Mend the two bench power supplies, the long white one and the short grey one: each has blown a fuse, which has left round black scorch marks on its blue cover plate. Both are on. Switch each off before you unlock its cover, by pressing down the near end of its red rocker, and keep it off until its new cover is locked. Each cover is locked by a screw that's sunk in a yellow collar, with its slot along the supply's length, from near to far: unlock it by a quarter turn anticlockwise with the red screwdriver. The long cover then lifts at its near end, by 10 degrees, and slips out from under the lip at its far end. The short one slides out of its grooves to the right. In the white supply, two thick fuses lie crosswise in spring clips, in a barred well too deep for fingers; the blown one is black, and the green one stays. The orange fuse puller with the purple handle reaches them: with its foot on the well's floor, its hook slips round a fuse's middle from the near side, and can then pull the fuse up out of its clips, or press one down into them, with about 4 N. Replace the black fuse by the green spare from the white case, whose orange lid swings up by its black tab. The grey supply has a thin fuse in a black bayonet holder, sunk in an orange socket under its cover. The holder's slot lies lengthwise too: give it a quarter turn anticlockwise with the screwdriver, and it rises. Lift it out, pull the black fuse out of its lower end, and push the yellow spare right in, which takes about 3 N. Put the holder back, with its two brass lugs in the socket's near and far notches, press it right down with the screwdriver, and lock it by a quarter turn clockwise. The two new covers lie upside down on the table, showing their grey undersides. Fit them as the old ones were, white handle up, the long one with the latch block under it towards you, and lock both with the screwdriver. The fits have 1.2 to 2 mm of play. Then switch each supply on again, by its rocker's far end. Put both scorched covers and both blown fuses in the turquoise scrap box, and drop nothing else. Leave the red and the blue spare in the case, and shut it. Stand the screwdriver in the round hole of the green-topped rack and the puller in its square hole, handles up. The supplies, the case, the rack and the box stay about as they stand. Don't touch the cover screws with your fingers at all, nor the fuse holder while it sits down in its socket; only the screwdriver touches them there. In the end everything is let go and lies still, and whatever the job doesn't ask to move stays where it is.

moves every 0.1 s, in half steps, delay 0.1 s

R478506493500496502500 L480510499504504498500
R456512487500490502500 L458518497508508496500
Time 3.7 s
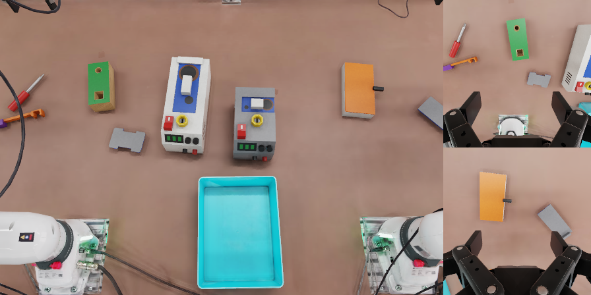C571 R646663402503600493600497500087e639597286 L383655390500600492600501501088e378595276

R429516480502484504490 L434530496512514494491
R411518473502480504490 L416534488514518492491
R403518465504478506491 L411534479516520490492
R427508466504484506500 L439520476514514490500
R429506462504484508494 L445522474516514490495
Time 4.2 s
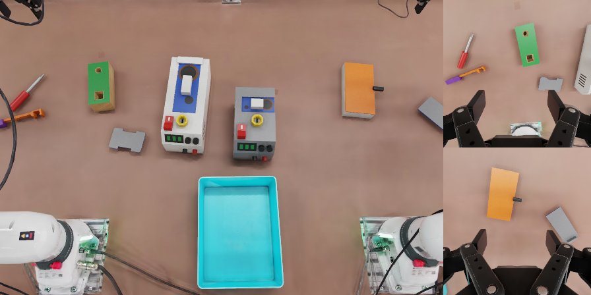C571 R632668400503600493599498511077e637597285 L369663392502600498600498492079e376594273

R427506462504482508494 L447528478516514490494
R415510460506480510494 L441538480518518489495
R429508464504484508500 L453530481514514490500
R427510462504484508493 L453536481514512490495
R423510462504482508494 L452540483516512492495
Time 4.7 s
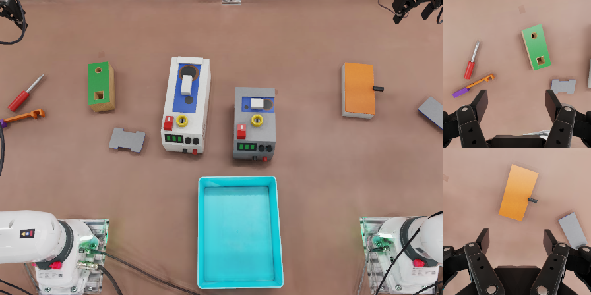C571 R619671396501600494598500520070e636596281 L357670390505600504598495483074e374593268

R413512461504480508494 L446548484518514491495
R431506466504484508500 L458536483514512492500
R429506464504484508493 L459540481514512492500
R427508464504482508494 L458542485516512492500
R417510460504480508494 L452550487518514493500
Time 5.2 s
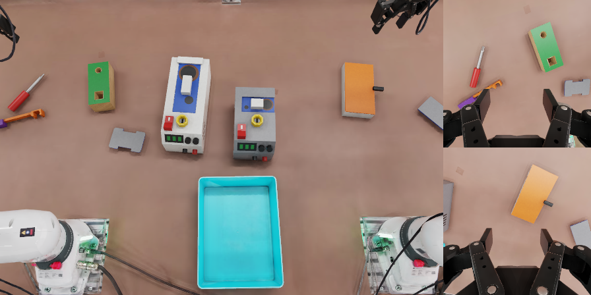C571 R606674392499600494595502530061e635595279 L348679389508599510597494476069e373593267

R433506464504484508500 L462538485514510494500
R429508464504484508493 L460542485514510494494
R427508464504482508494 L462546489514510494494
R417510462504480508495 L456556493516512494494
R435506466504484508500 L464546493512508496500
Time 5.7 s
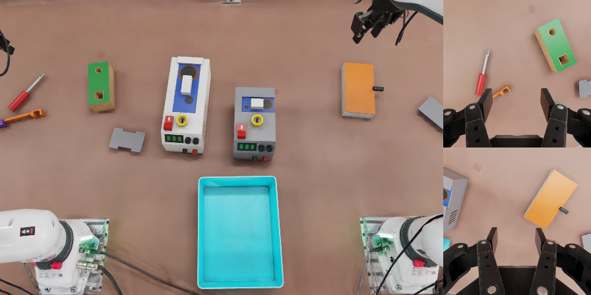C571 R591678387497600495591505541051e633595278 L339690387512598517594494468063e371593267

R431506466504484508494 L460554497512508496500
R427508466504482508494 L458560501512510496500
R417510464504480508494 L452570503514512496500
R433508468504484508500 L460556503510508496500
R431510470504484508493 L458560503510508498496
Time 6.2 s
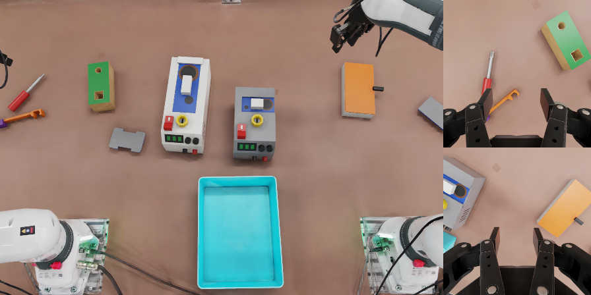C571 R577681382495600496586506551045e631595277 L331701386515596522592494461063e369594270

R427512470504482508493 L458562505510508498500
R417514470504480508494 L452570505512508498500
R431512474502484508500 L460558501510506498500
R427514476502484508494 L458562501510506498500
R423518478502482508494 L458564503510508498500
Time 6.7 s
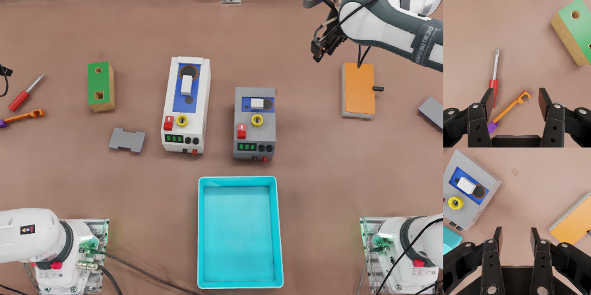C571 R564684378493600498580507559038e629595277 L324713385518595526590495457058e367595277

R411522475502480508494 L452572503512508498500
R427518480500484506500 L460558501510506500500
R423518480500484506495 L458562501510506500500
R421518482500482508495 L458564503510506500500
R409518481502480508495 L452572505512508500500
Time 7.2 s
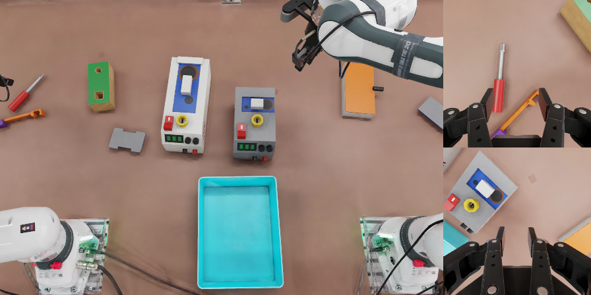C571 R553687373492600499574507567030e627596279 L318724385520593529588496453058e365598284

R424512486500484506500 L458558507510506500500
R418512486500484506500 L458560509508506500500
R414510485502482506500 L460560515508506500500
R404512485502480508500 L459566517510506500500
R422510490502484506500 L465552517508504500500
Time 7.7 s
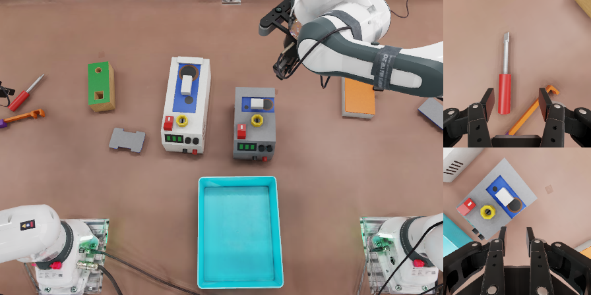C571 R538691368489599499566508575027e623597282 L312737383522592533585498448058e361603293

R420512490502482506492 L472554515508502500500
R416512492504480504492 L479552517506502500500
R406514489504478504493 L482556515506502502500
R422512494504482504500 L486542516
R420514494504482502495 L486536516
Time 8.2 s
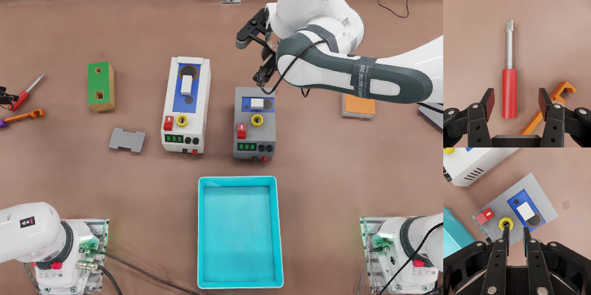C571 R525694364486599498558510581019e619599285 L309747383523591534584498446058e357607300

R420514496506482502495 L488528516
R410516493508478502500 L490524514506498500500
R426512498506482502500 L490518514506498500500
R420514496506482502500 L490510512
R416514496506480502500 L490504512
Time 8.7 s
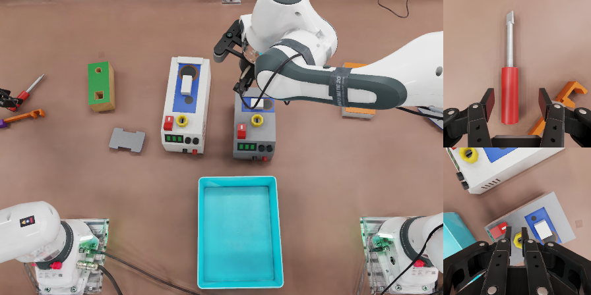C571 R510698359484599498549510587014e613602290 L309753383523591534584498446058e355610303

R406516493508478502500 L490498512
R422512496506482502500 L490498512
R418514496506482502492 L490498512
R416514496506482504492 L492498510
R404514493508480504493 L494500506
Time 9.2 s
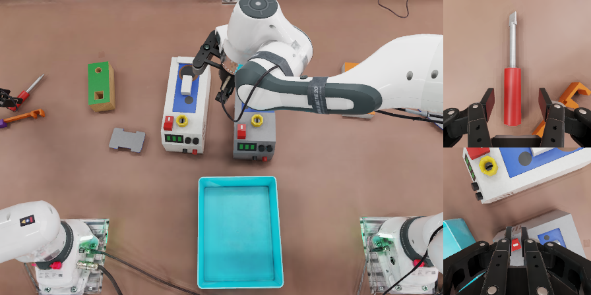C571 R498701356483598499540508591010e608606293 L308752384523591535585499447058e355610304

R420512496506482502500 L498502504
R416514496506482502500
R412514495508480504500
R402516491508478504500
R420512496506482504500
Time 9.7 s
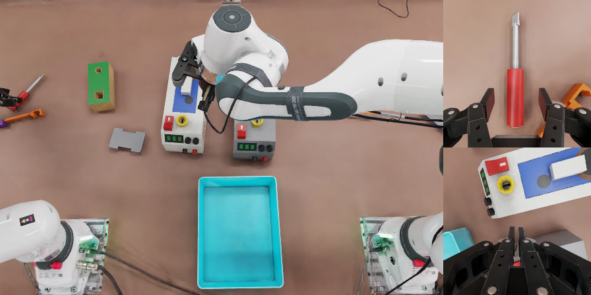C571 R483705352481598500529506596006e600612297 L308753385523591536585500447058e354611304

R416512494506482504496
R412514495508482504500
R402514491508480504500
R418512494506484504500
R414518491506482502500
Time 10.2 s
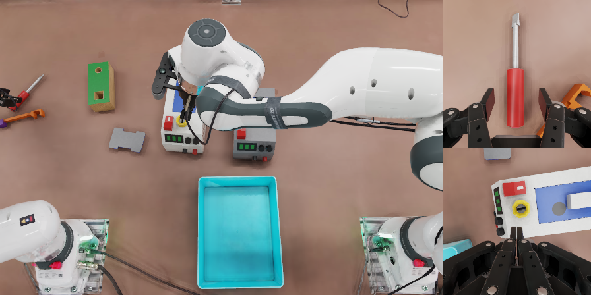C571 R470708348478598500519504598002e592620300 L308753385523591536585500447058e354611304

R416522494506482502500
R414522493506480502497
R434516498504486500497
R450524503504490500498
R466530507504492500500
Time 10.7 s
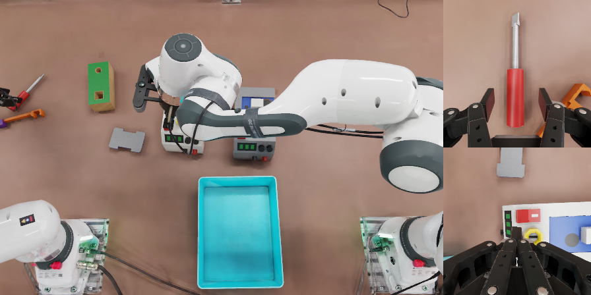C571 R457713344476597500510502599000e584628301 L308753385523591536585500447058e354611304

R474532509504492498500
R476528509504494500500
R476522509504494500500
R478518509504496502500
R482514509506496502500
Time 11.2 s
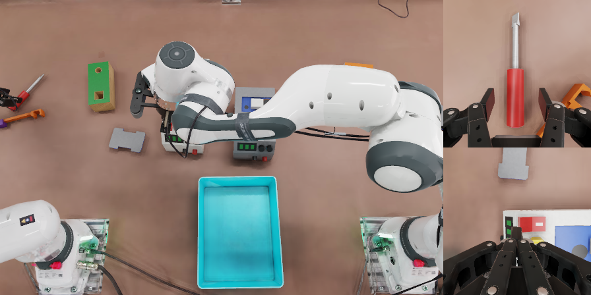C571 R455720344477597499508503600000e581633302 L308753385523591536585500447058e354611304

R484514512506496502500
R486514510506496500500
R488514510
R488508510
R488502512
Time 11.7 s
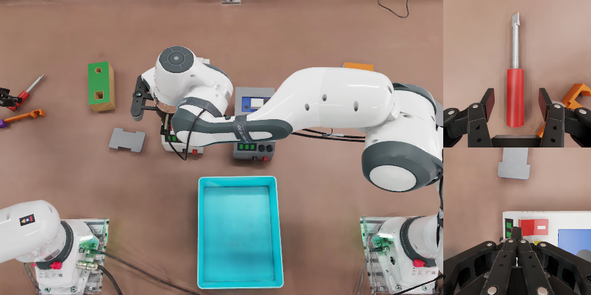C571 R455723344477597499507503600000e580635302 L308753385523591536585500447058e354611304

R488498512
R488496514
R488496510
R492498506
R496500504
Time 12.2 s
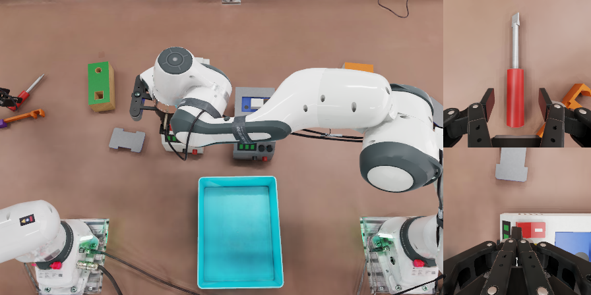C571 R453723345477597501506500600000e580636302 L308753385523591536585500447058e354611304

R500502502
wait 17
R500510500
R500522500500502500500
R498530502
R498536502
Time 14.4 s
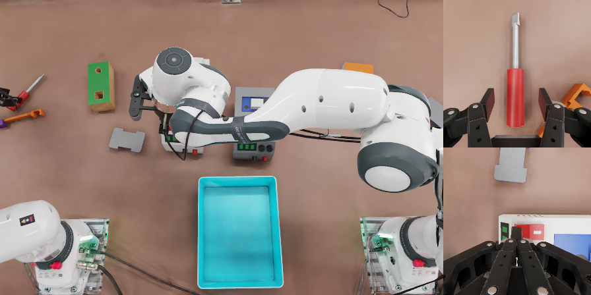C571 R453724345477597501506500600000e579637303 L308753385522591536585500447058e354611304

R496534502
R494530502
R492526502
R492522504
R492522504
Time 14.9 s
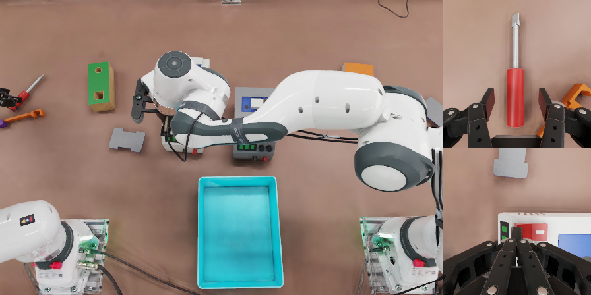C571 R454728345478598500506501600000e578638303 L308753385522591536585500447058e354611304

R492520504
R492522504
R492524504
R492526504
R492528504
R492530504
R492532504
R492532504
R492532506
